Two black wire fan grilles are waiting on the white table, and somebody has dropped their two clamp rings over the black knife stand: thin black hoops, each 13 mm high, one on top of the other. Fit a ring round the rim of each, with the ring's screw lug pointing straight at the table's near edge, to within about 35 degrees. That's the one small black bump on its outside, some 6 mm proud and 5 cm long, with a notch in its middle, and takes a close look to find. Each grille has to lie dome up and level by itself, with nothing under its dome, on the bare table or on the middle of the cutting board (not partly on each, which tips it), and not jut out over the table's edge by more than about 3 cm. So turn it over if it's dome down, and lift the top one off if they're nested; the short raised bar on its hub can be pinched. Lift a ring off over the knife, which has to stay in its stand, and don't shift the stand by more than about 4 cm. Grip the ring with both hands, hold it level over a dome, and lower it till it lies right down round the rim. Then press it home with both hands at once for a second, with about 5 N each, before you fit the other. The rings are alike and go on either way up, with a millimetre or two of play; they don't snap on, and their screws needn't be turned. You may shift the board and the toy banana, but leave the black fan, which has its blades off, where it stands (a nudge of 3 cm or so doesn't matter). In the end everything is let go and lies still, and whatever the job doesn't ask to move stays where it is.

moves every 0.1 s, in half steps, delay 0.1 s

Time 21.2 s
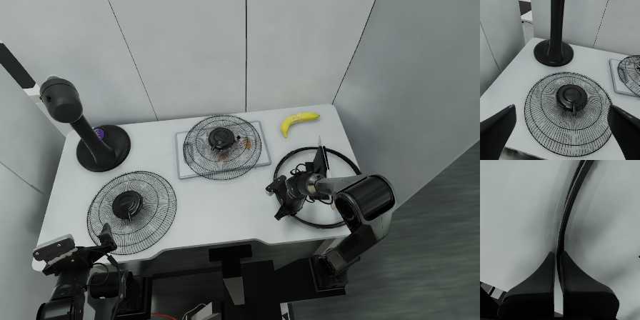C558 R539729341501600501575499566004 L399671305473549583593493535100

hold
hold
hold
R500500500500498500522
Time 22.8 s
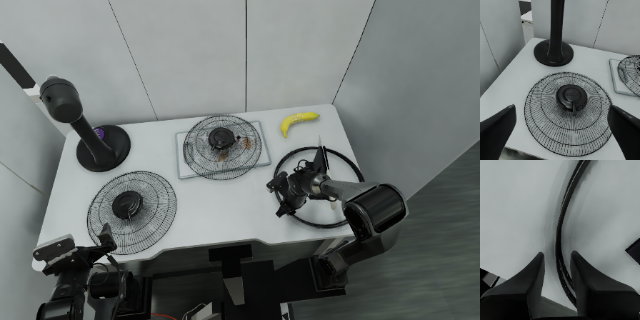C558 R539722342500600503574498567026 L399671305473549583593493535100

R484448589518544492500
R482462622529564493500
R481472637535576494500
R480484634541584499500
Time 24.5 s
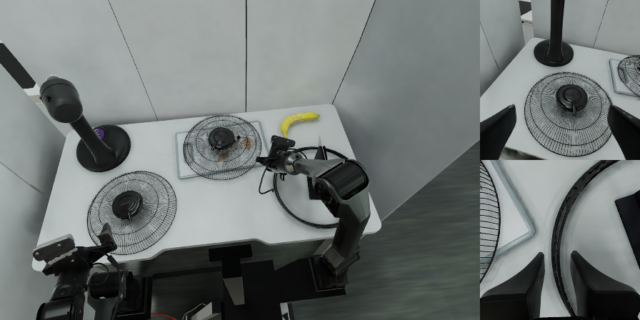C558 R532719382514590542595500469026 L399671305473549583593493535100

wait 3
R500508500
R498518499
R499536497
R500548496
R503548495
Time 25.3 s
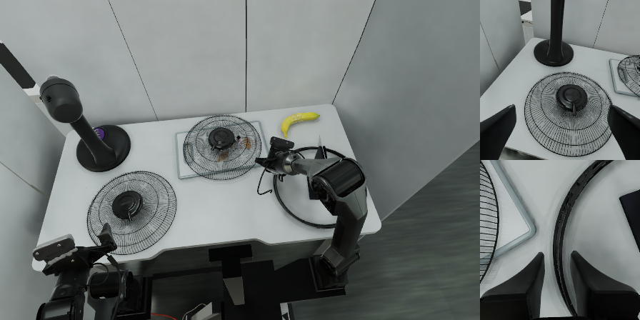C558 R531723382514590542595500468026 L399671305473549583593493535100

R503542495
R502526496
R502514496
R503506495
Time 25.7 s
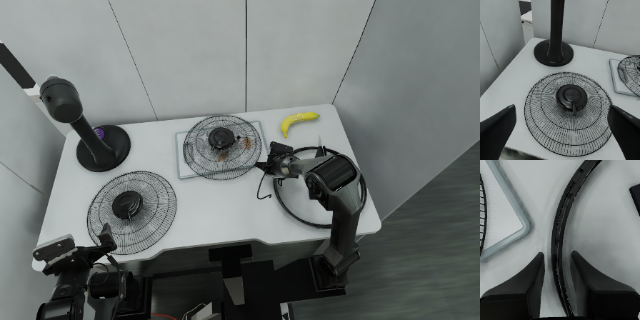C558 R531728382514590542595501468026 L399671305473549583593493535100

R503504495
R503504495
R503504495
R502502496
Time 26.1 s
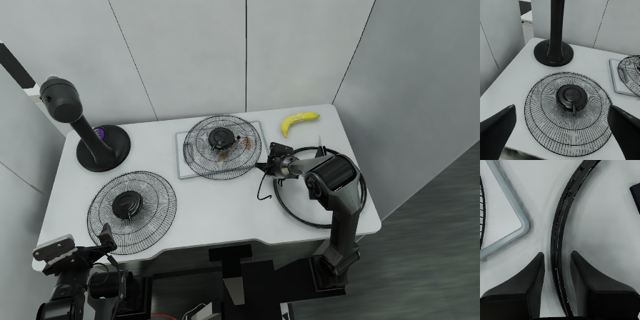C558 R531728381514590542595500469026 L399671305473549583593493535100

hold
hold
hold
R500500500502502501480
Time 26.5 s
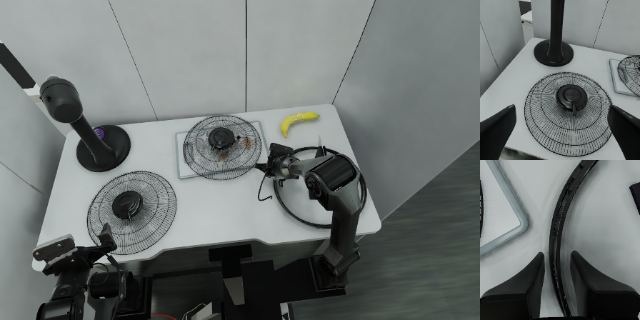C558 R531729381514590542595500470026 L399671305473549583593493535100

R500500500502502501480
R500500500500500500493
hold
hold
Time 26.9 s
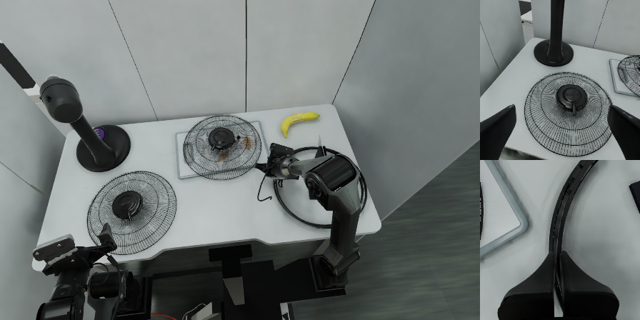C558 R531729381514589542595500469004 L399671305473549583593493535100

hold
R500490500499502497500
R500482500
R499464502
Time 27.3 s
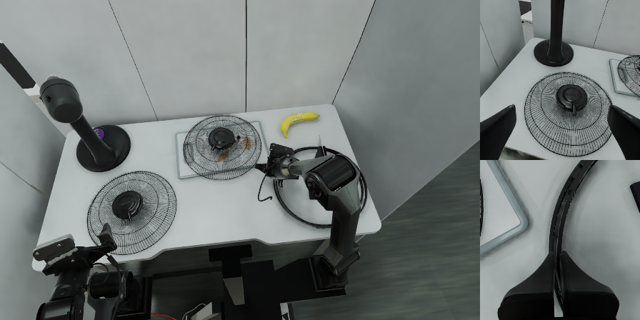C558 R531729381514590542595500470004 L399671305473549583593493535100

R500448504
R502450505
R503460504
R503474504
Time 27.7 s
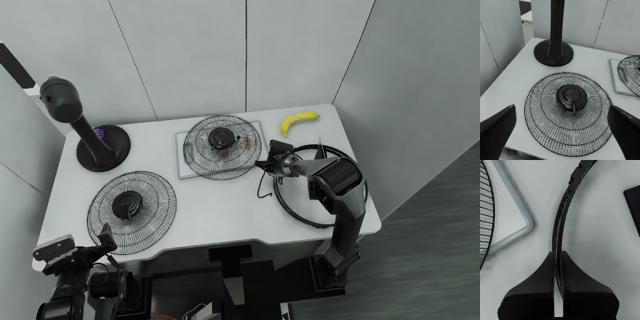C558 R531723381513590542595500470004 L399671305473549583593493535100

R503482504
R503486504
R503488504
R502488505
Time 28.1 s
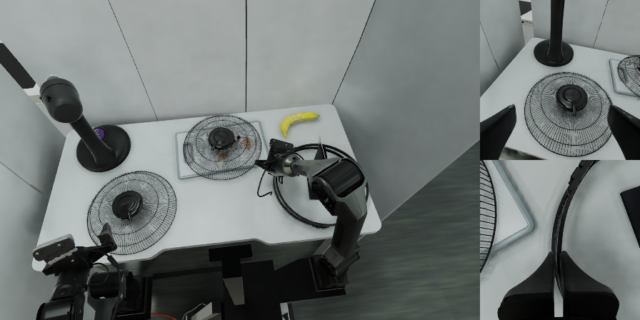C558 R531722380514590541595500470004 L399671305473549583593493535100

R502488505
R503490504
R501494503
hold
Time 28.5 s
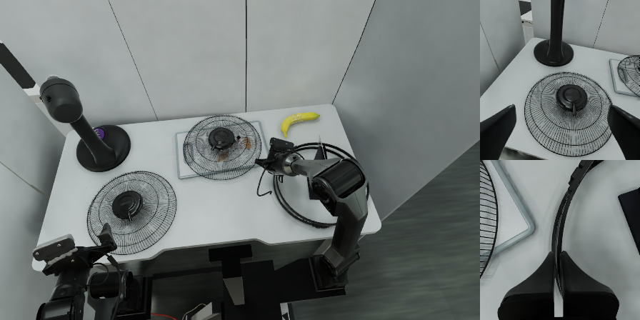C558 R531721381514590542595499469004 L399671305473549583593493535100

hold
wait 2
R500486504
R498474508
R500438509
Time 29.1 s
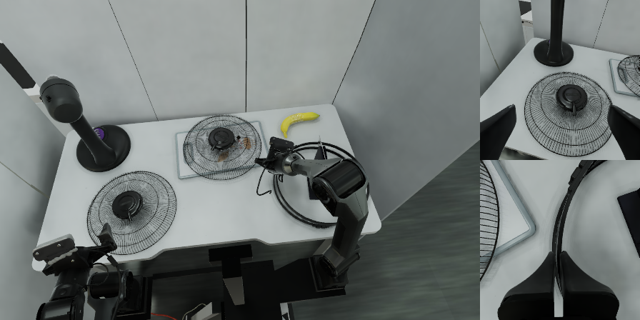C558 R531720381514590542595499469004 L399671305473549583593493535100

R501410510
R503382504
R504368497
R505376491
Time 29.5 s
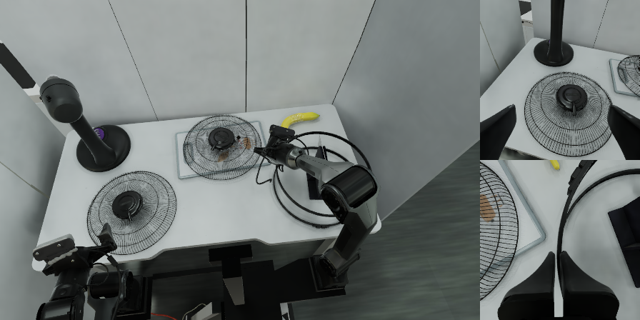C558 R530704383514589543595500469004 L399671305473549583593493535100

R503388490
R475424475497490496500
R447454460499480497500
R404482430498462499500
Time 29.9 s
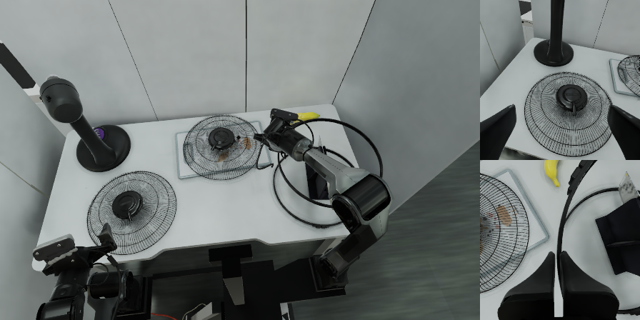C558 R528686381514589542596499471004 L399671305473549583593493535100

R376494410500446500500
R366500387500432500500
R371506373501424498500
R387508369500418500500
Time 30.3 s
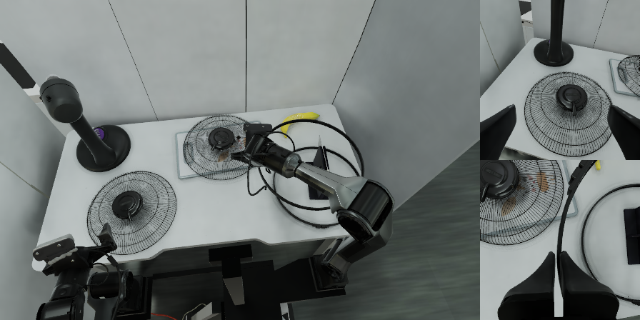C558 R508684365501590544600498502004 L399671305473549583593493535100

R399508368502414501500
R419514372502410501500
R434518378504410502500
R453522388504408502500
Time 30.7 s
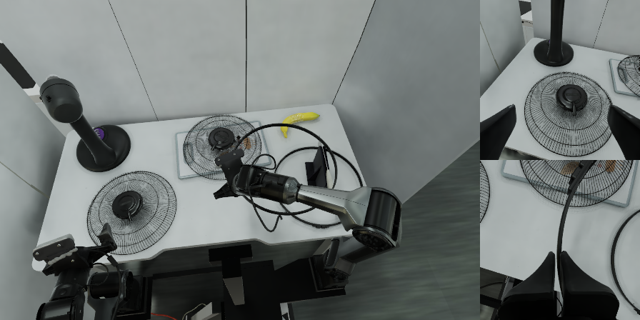C558 R493685343481590539587497549004 L399671305473549583593493535100

R465524397504408502500
R476526410503408504500 L507498504496508507500
R484526421503408504500 L514496508495516513500
R490528438503408504500 L532488522487538529478
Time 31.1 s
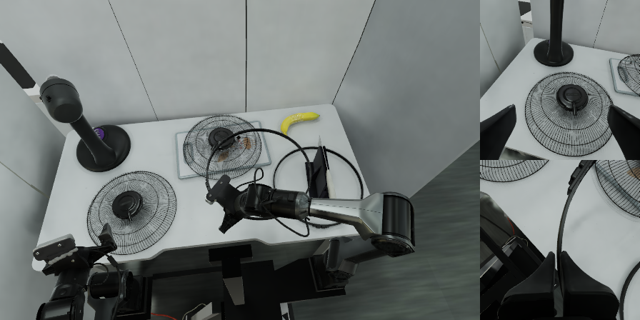C558 R489689326465591523550497587004 L399671305474549583594495533100

R493526451504410505500 L545480534480554541478
R493528471504412505500 L555468559470568547471
R490528485503412506500 L559460580464576549481
R478532502504416505500 L541464604460564544473
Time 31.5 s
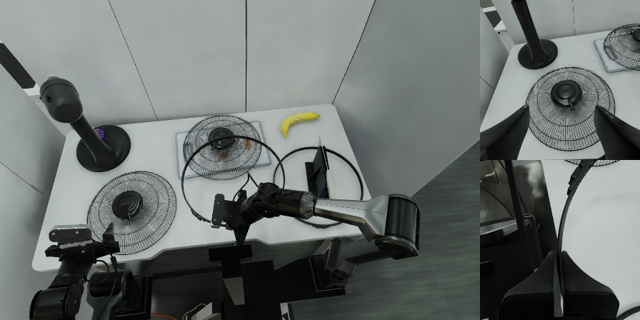C558 R489693317457590502499498600004 L405669311486557581598519504066

R484528505504444502500 L523476576475540530481
R488516505501472503500 L510488544490518515491
R492504507 L505494516498506504500
R493502508 L503496511
